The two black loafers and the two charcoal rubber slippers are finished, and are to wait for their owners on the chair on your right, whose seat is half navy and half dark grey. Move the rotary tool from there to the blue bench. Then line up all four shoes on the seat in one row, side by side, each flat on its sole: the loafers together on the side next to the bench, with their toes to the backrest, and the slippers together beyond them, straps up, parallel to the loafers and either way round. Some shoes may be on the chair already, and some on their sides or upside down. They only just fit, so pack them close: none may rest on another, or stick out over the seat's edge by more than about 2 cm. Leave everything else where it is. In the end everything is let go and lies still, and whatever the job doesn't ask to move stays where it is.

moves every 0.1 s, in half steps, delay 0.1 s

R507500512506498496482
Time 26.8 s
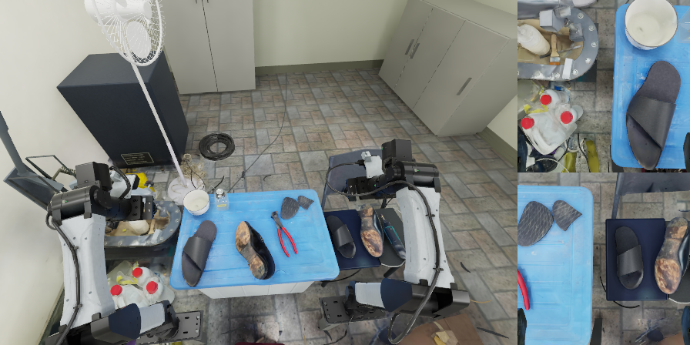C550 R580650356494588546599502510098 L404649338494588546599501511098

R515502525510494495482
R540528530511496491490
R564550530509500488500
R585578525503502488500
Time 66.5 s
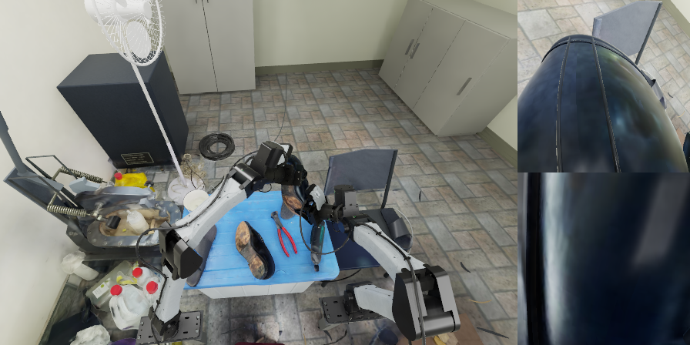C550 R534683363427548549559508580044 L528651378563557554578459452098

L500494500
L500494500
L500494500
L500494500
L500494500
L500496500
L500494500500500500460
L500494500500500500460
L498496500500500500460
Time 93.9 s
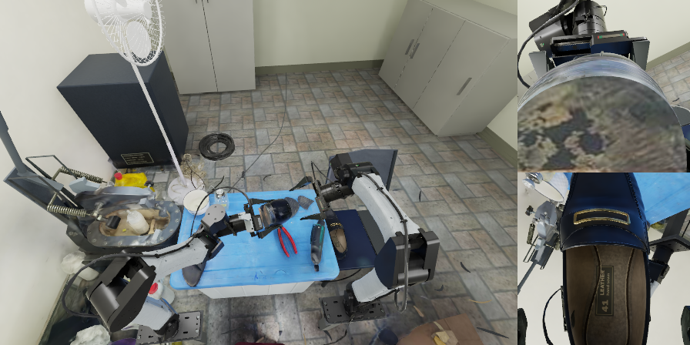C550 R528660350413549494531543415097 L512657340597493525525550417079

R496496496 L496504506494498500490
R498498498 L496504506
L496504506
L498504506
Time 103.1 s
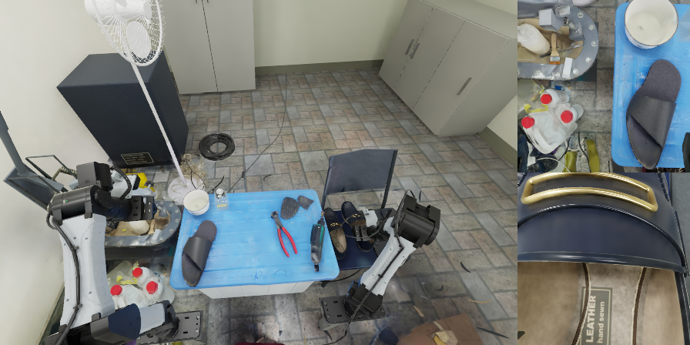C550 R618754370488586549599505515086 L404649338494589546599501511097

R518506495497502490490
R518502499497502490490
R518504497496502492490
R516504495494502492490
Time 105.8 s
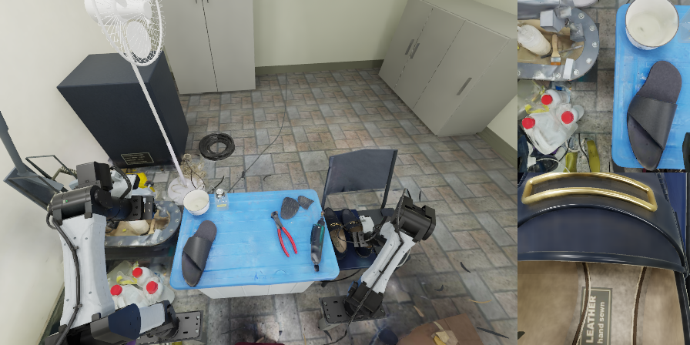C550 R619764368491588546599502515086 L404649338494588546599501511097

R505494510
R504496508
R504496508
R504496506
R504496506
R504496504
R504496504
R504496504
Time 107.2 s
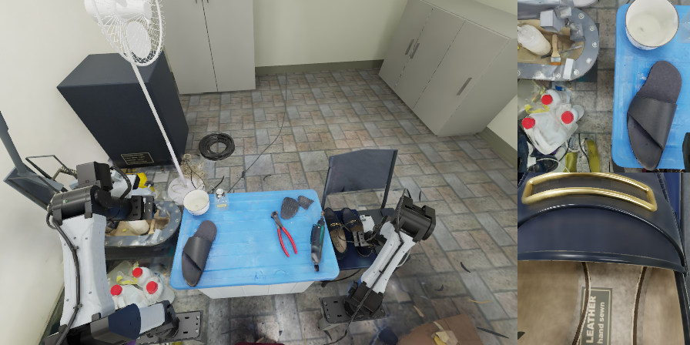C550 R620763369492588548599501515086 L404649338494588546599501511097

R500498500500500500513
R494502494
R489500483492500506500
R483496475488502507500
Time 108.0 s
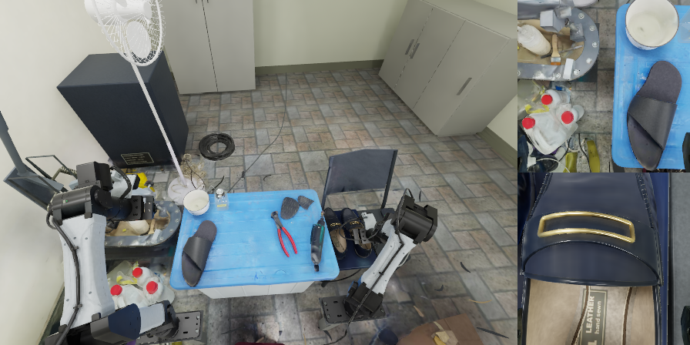C550 R621756371492587548599501515098 L404649338494588546599501511097

R447416453481500509500
R421410441477498509500
R392410432474492506500
R380410429472490504500
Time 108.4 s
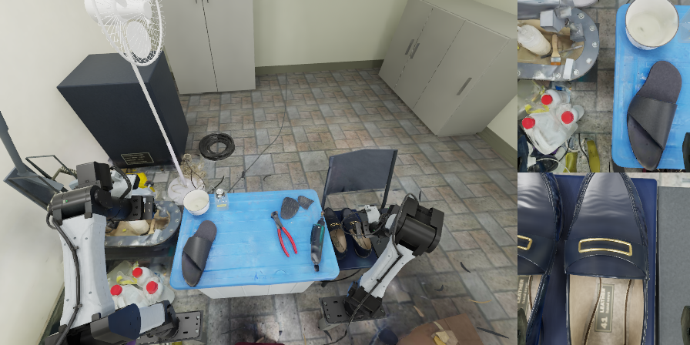C550 R614737369491587549598500518098 L404649338494588546599501511097

R380416425472488502500
R385420419472488502500
R390422421472486500500
R396422426474484496500
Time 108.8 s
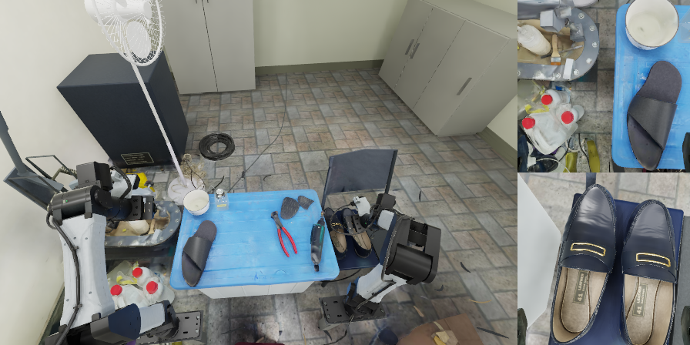C550 R596717366488587547596498529098 L404649338494588546599501511097

R396424436478482495500
R397420450486480491500
R390428461493474490500
R384438465497472488500
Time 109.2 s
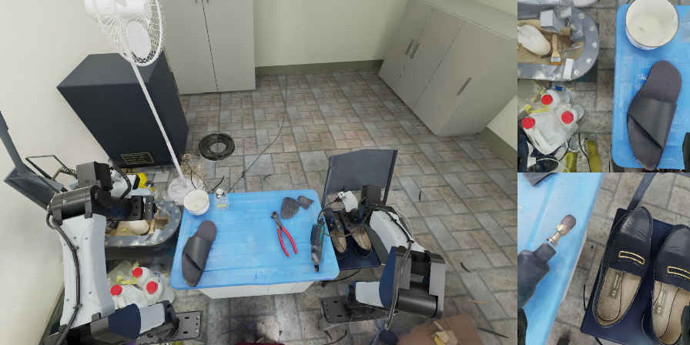C550 R579702362484587546591495542098 L404649338494588546599501511097

R374460469501468488500
R370472470505466488500
R368488470505466490500
R365496472506468492500
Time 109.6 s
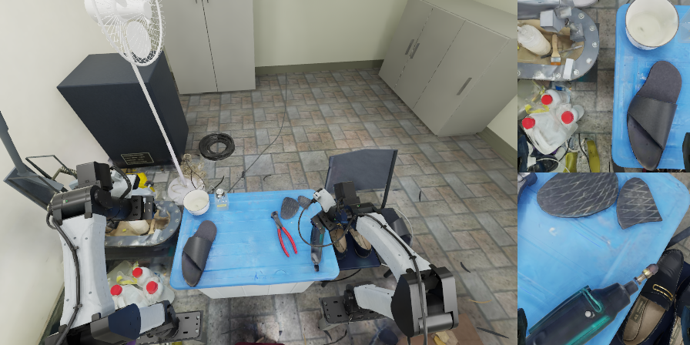C550 R554694358475586545577489563098 L404649338494588546599501511097

R365500476508470492500
R361506482510472495500
R361508486510476495500
R358508488512480497500
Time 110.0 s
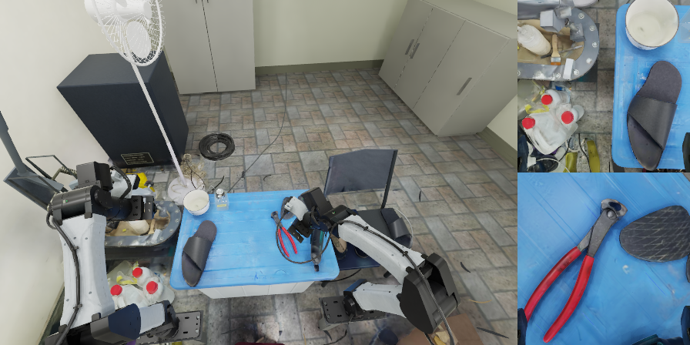C550 R528694352465585540559486580098 L404649338494588546599501511097

R358504488512484499500
R358504488512488501500
R358506488512492501500
R359508486512494503500
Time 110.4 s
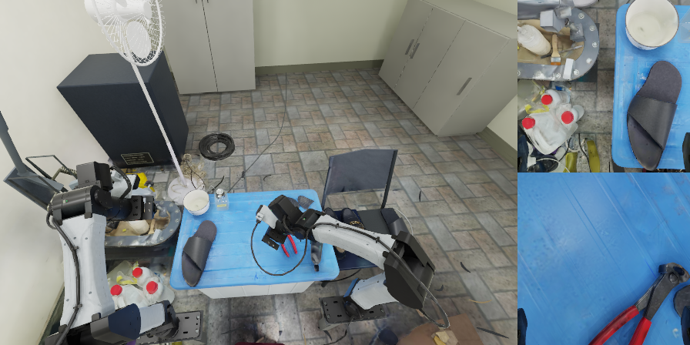C550 R503696346458583536544484588098 L404649338494588546599501511097

R361510486512498503500
R361512486512500503500
R361514486512504503500
R361516484510506503500
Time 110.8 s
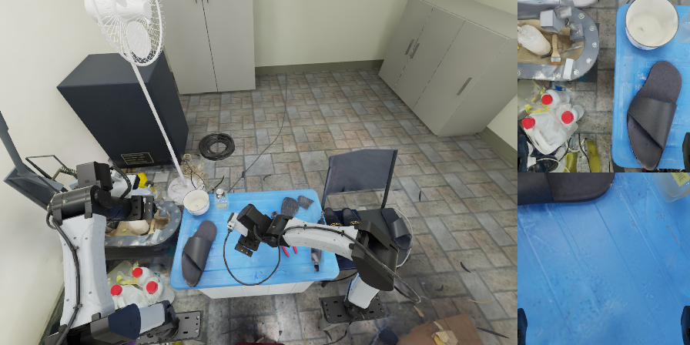C550 R478697341453581536537482591098 L404649338494588546599501511097

R365518482510508501500
R365522482510510501500
R375524485508510500500
R387528483508510498500
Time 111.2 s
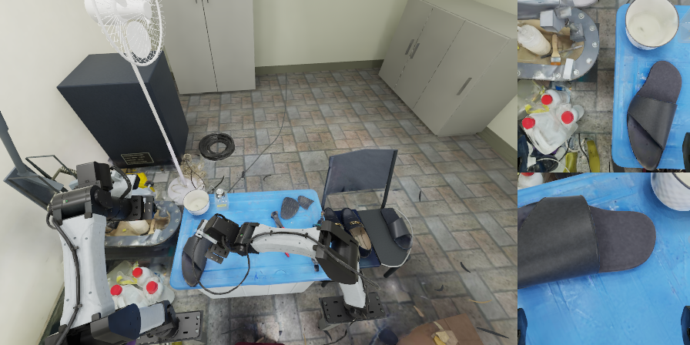C550 R449697335447576537536481591098 L404649338494588546599501511097

R409528487506508498500
R420524489506508498500
R460526498504508496500
R490526505504508492500
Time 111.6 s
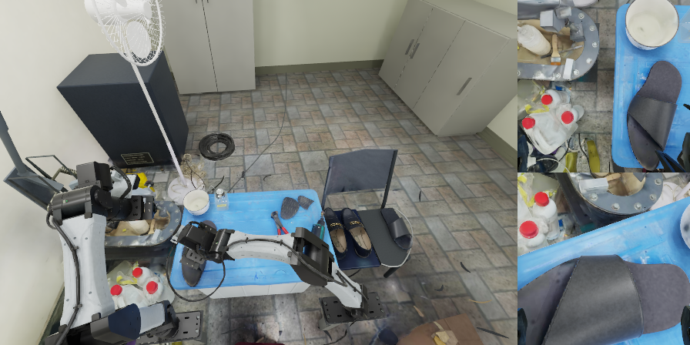C550 R433697332443573538537481591098 L404649338494588546599501511097

R512530509505508488500
R513530511505508488500
R511528511505508490500
R510528509505508490500
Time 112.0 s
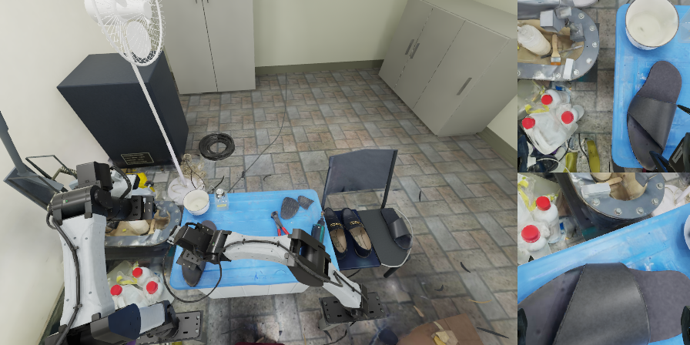C550 R432698332443573539538481591098 L404649338494588546599501511097

R508526506502506492500
R506520504502504492500
R504510500
hold
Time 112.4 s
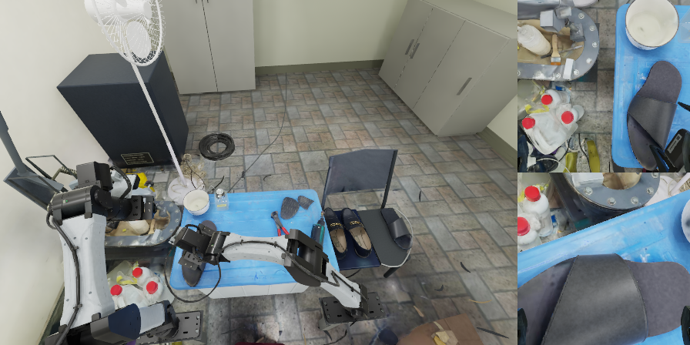C550 R434702333448575542539478589098 L404649338494588546599501511097

R498494498
R498494498
R498496498
R498498498
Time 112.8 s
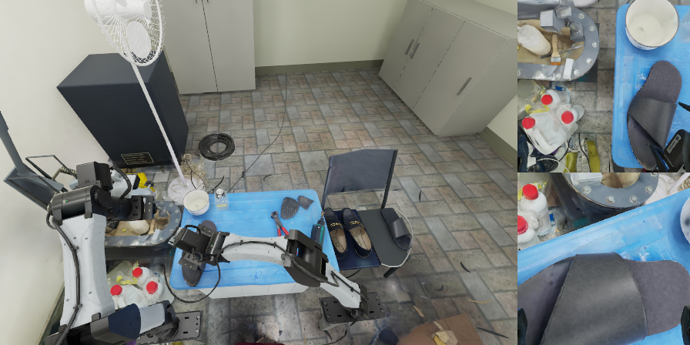C550 R433701333448574542539477589098 L404649338494588546599501511097

hold
R494502502
R490506505
R477520511
R467538516
R457556523502500502500
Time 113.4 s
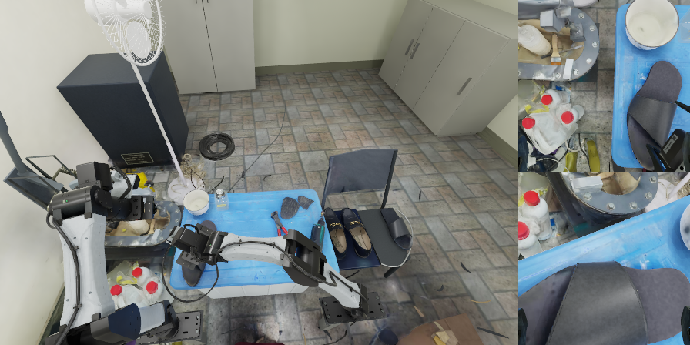C550 R430701334446573542540478589098 L404649338494588546599501511097

R452564531504500504500
R472568528502500502500
R486560527502500502500
R501546522502500500500
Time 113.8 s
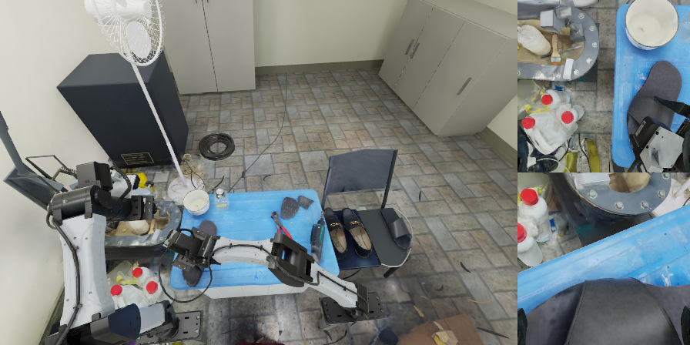C550 R424713335447574542540477589098 L404649338494588546599501511097

R507540522500500498500
R509538519
R509536515
R509530513
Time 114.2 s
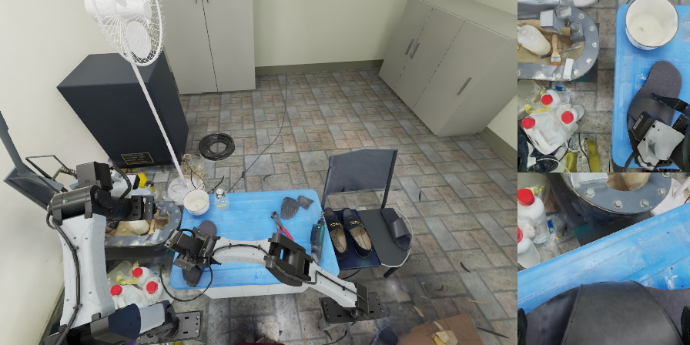C550 R424715337447573543541478589098 L404649338494588546599501511097

R507524510
R507522510
R507522510
R508522508
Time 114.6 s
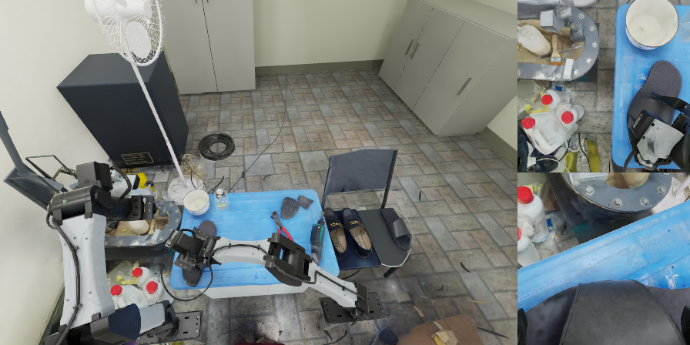C550 R425715337447573543541477589098 L404649338494588546599501511097

R506520504
R502512500
R498502496
R498500496
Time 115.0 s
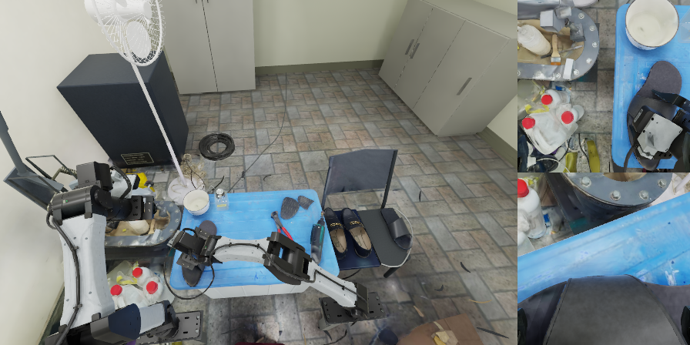C550 R425718339448574543540477589098 L404649338494588546599501511097

hold
hold
R500500498500500500494
R500498498500500500494
R500498498500500500488
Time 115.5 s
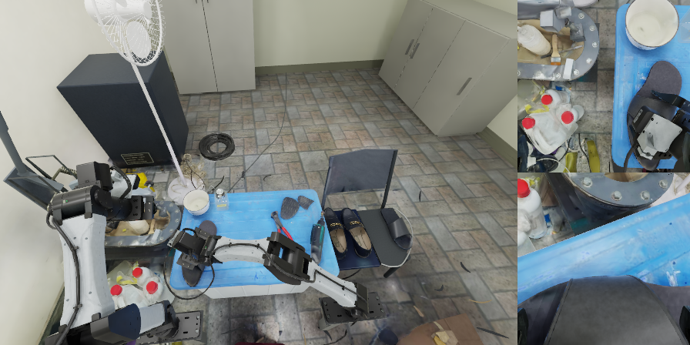C550 R425718338448574542540477589093 L404649338494588546599501511097

R500498500500500500488
R500498500500500500488
R500498500500500500488
R500498498500500502488
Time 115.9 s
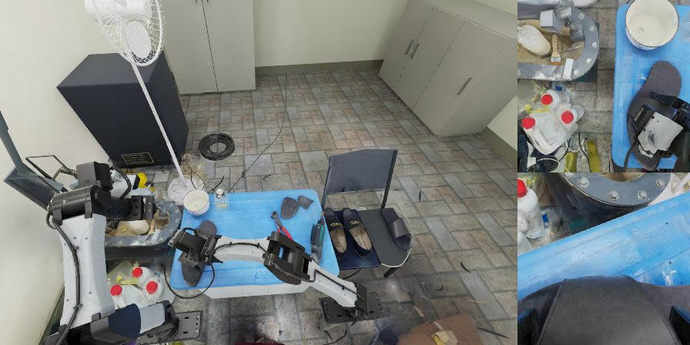C550 R426718339448574543540476589082 L404649338494588546599501511097

R500498498500500502494
R508496496498500496494
R514496495498500492494
R520478495497500490504
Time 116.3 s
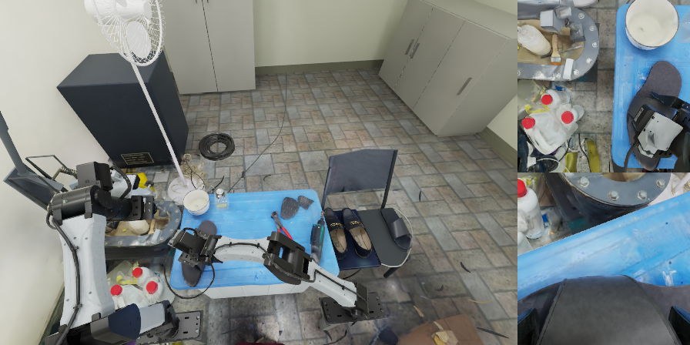C550 R426718339448574543540476589082 L404649338494588546599501511097

R524462493497500486500
R522422499496506496500
R516380509500512508500
R553364521499522514500
R592348531499532518500
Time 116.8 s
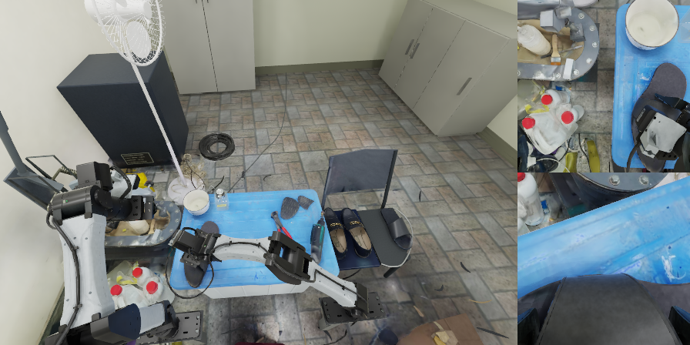C550 R429717338454579541539477589082 L404649338494588546599501511097

R630352538499540516500
R649368551501546516500
R657398555501550512500
R663428550502550508500
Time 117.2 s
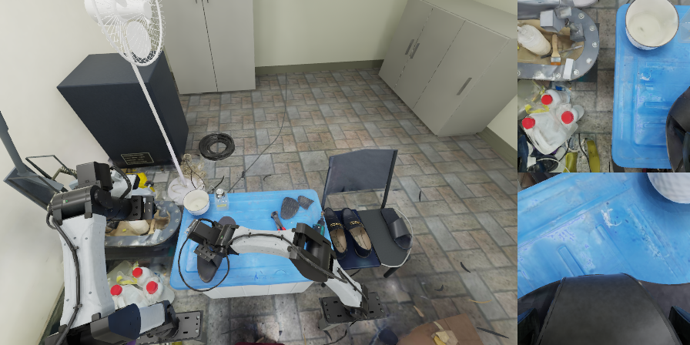C550 R453703342462580545555480581082 L404649338494588546599501511097

R662444546502552508500
R664448542502552506500
R664446542504554508500
R664444542506556506500
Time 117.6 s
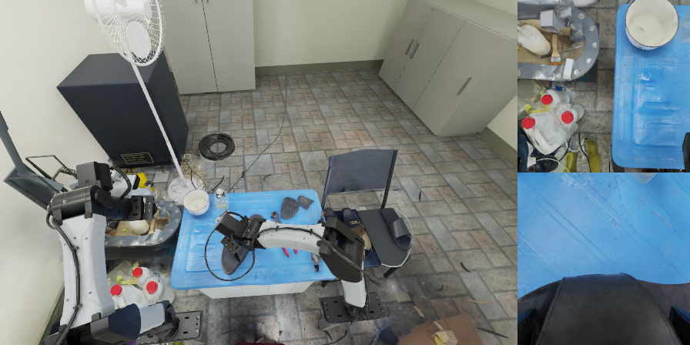C550 R480703347475583550572481567082 L404649338494588546599501511097

R666448540508558506500
R668454540508560504500
R672460536508564502500
R674462536508566500500
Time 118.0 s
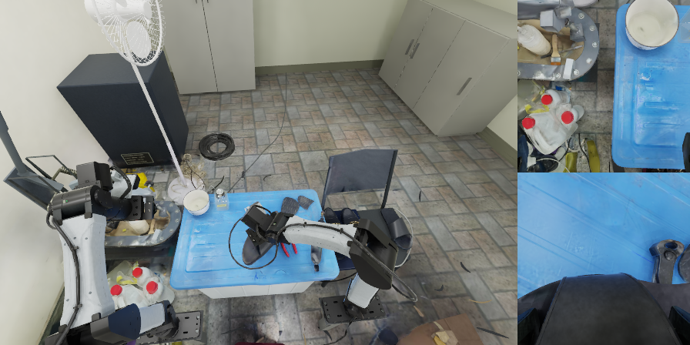C550 R506700352490584554588482544082 L404649338494588546599501511097

R674464534508568500500
R676466532508570498500
R677466530510572499500
R675468528510574497500
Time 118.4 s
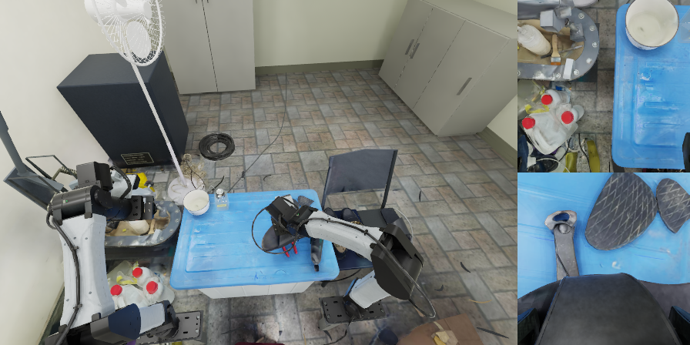C550 R532699358509584553598482512082 L404649338494588546599501511097

R675470524510578495500
R675470524510580493500
R677472520510582493500
R677470518511582491500
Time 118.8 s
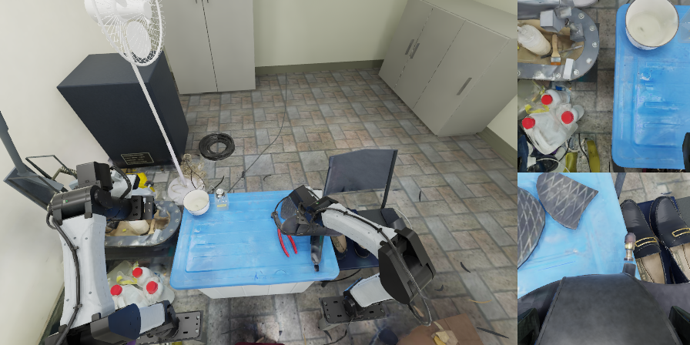C550 R555699363528584547595481477082 L404649338494588546599501511097

R675470518511584489500
R671470520509584486500
R667468524507582486500
R667468520507580484500
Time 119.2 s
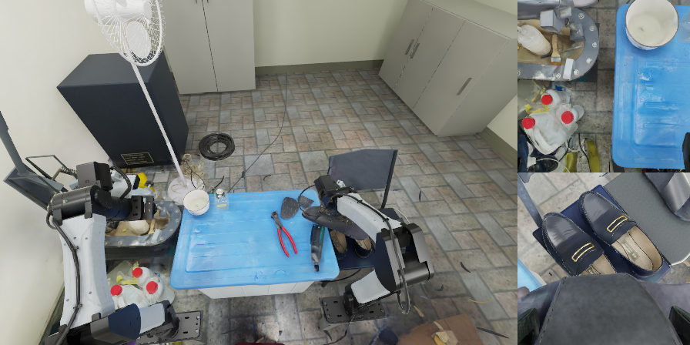C550 R583699366547583530576479439082 L404649338494588546599501511097

R669466522507578482500
R669468522507576482500
R667482528509572481500
R665494530511568481500
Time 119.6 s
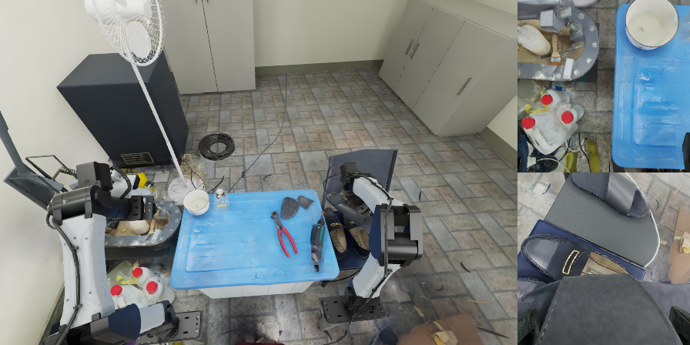C550 R612700373559581507540479411082 L404649338494588546599501511097

R653524527511560481500
R645546527509552481500
R623574521507544480500
R607590520507536480500
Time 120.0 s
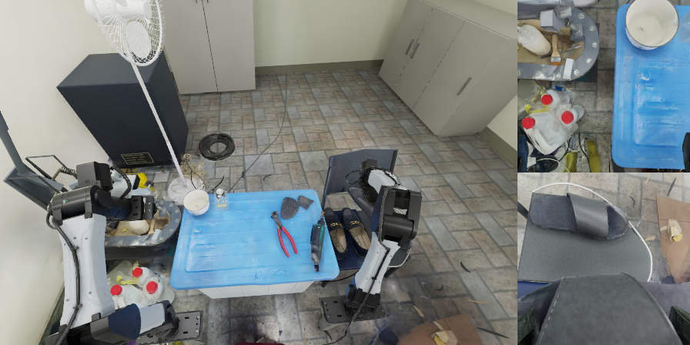C550 R635713378561579491512480403082 L404649338494588546599501511097

R589600515505530482500
R581604513503528482500
R580602511501524482500
R578600509499522482500
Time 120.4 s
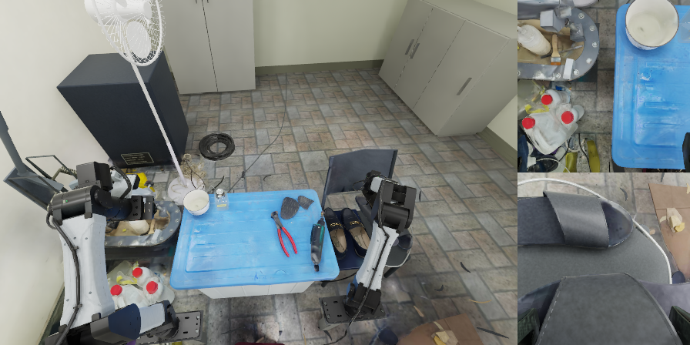C550 R645737379560578482499478402082 L404649338494588546599501511097

R568584508499518482500
R560570510501516482500
R540544504499510484500
R528528500497508486500
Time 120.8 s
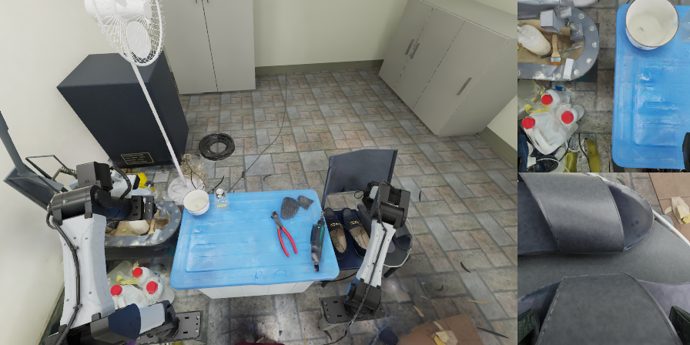C550 R652754379560577477492477403082 L404649338494588546599501511097

R514514497497506490500
R512500495494504492500
R512482497497504490500
R514472501499504490500
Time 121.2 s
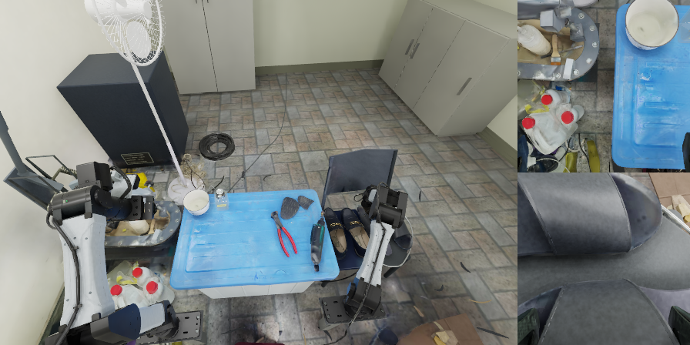C550 R653760378560576476491476403082 L404649338494588546599501511097

R514472501499504490500
R514472501499502490500
R512472499497502490500
R510476499496502492500
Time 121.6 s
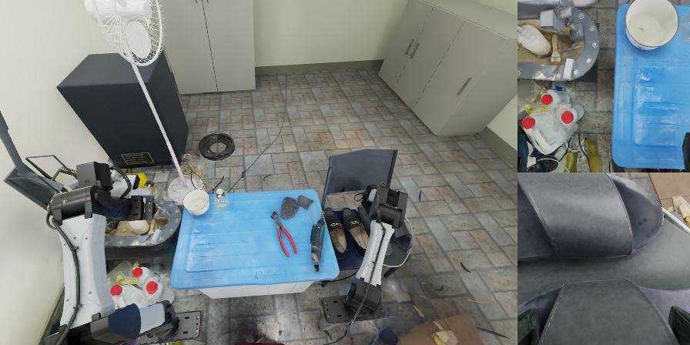C550 R654759379561575475489477403082 L404649338494588546599501511097

R508480500
R506484500
R502490500
R500494500
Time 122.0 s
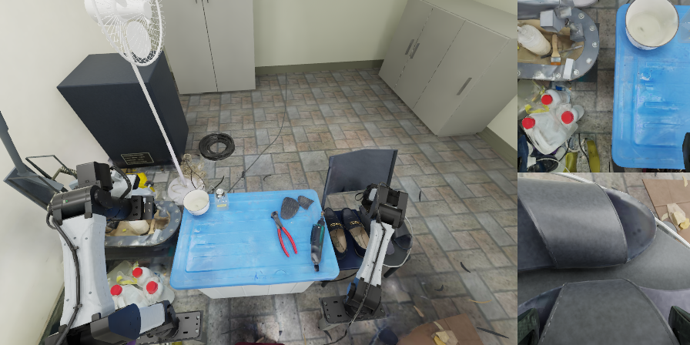C550 R655757379563573474488476404082 L404649338494588546599501511097

R500494502
R500496502
R500496502
R500494502
R500496502
R500496502
R500496502
R500496502
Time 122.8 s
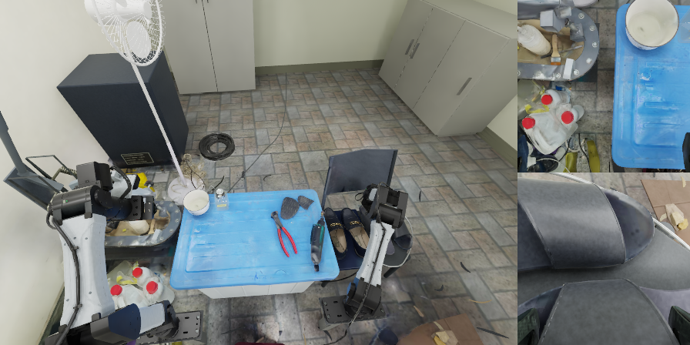C550 R655757378563573474488476404082 L404649338494588546599501511097

hold
hold
hold
R498504498
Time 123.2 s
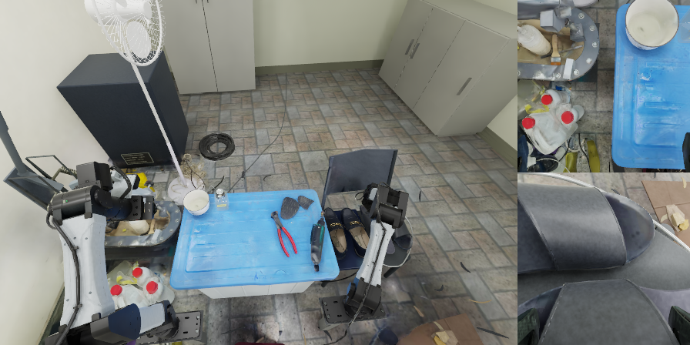C550 R655756379563573474488476404082 L404649338494588546599501511097

hold
hold
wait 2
R508504508506500492500
R515508515511500485500
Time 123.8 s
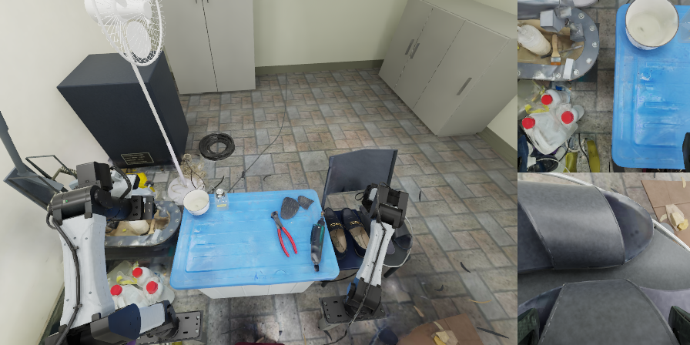C550 R655756378563573474488476404082 L404649338494588546599501511097

R512524507507500484500
R506536498501500488500
R502544492496500492500
R499554486494500496500
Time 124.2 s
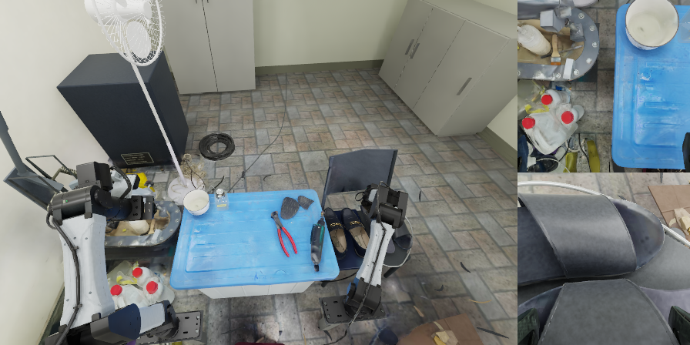C550 R657757381567571478487483402082 L404649338494588546599501511097

R495556482490500499500
R493552480490500501500
R493544480490500501500
R495538484492500500500
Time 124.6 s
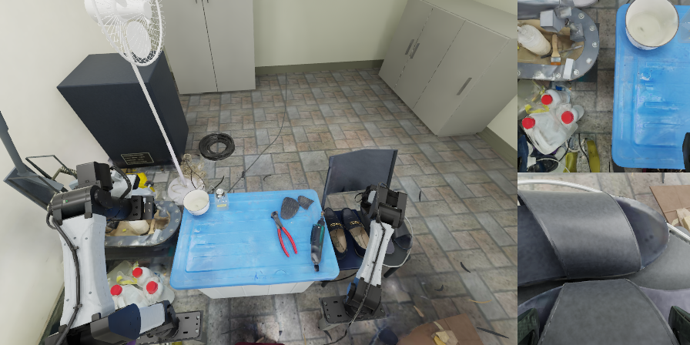C550 R657759380568570478486483402082 L404649338494588546599501511097

R495538484492500500500
R495538484490500499500
R495534484490500501500
R497520490494500500500
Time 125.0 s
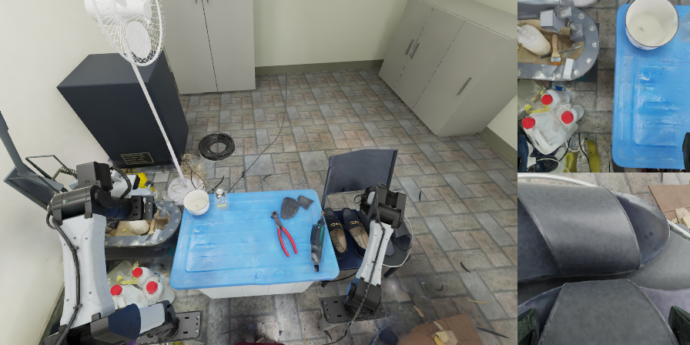C550 R656763378567570476486480403082 L404649338494588546599501511097

hold
R502490506
R502490508
R502492508
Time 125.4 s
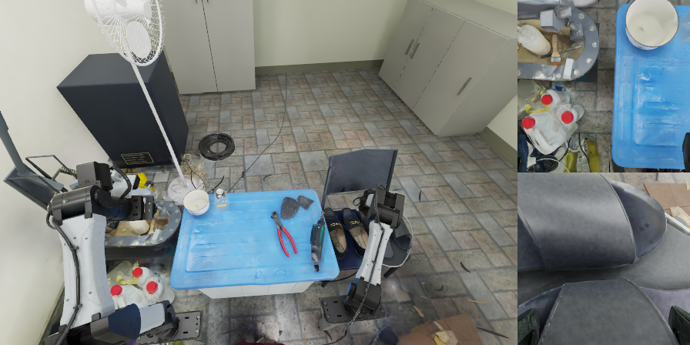C550 R656764377568569475486478403082 L404649338494588546599501511097

R500494506
R500496504
hold
hold
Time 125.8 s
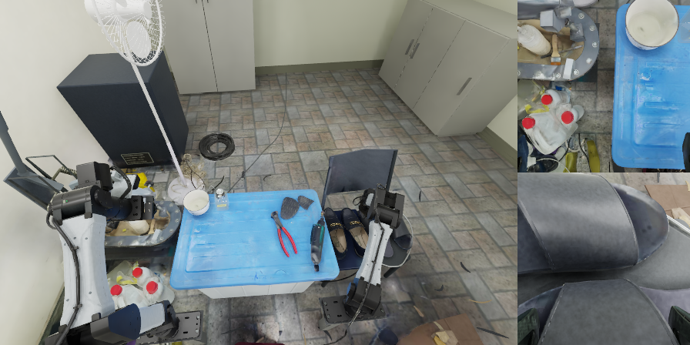C550 R656764378568569475486479403082 L404649338494588546599501511097

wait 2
R500496500500500500517
R500496500500500500517
R500496500500500502512
hold
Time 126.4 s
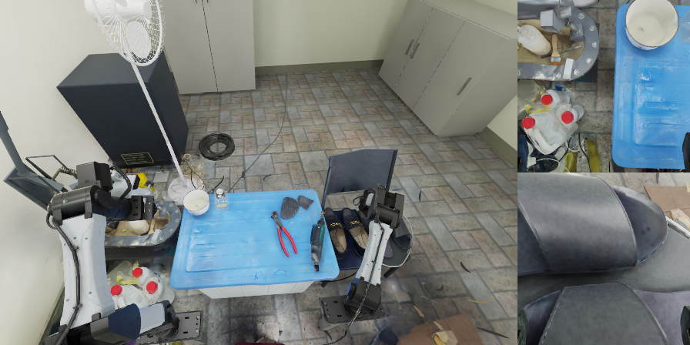C550 R656764378568569475486479403097 L404649338494588546599501511097

R496492498498500504500
R494488494496500506500
R496472496496500506500
R500454502496502506500
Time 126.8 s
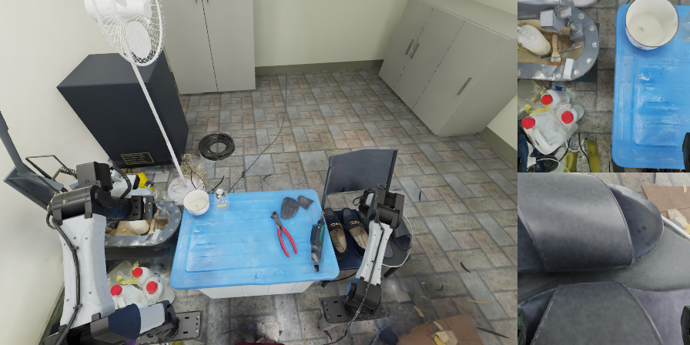C550 R656764377568569473486476404097 L404649338494588546599501511097

R499432512495496510500
R495420520493490514500
R479402513484474529500
R464392506475460545500
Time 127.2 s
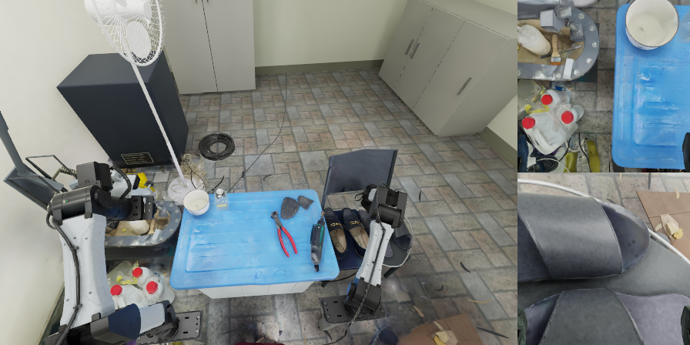C550 R656754378566569472488473404097 L404649338494588546599501511097

R450376493471446556500
R441370477466438562500
R442376467470438560500
R448384467475440557500
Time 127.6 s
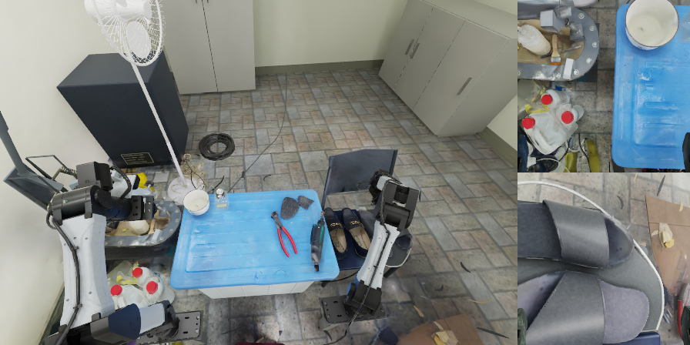C550 R651727381556580481520465409097 L404649338494588546599501511097

R463402474486454541500
R481414481496466530500
R490450491501480520500
R492476500501486514500
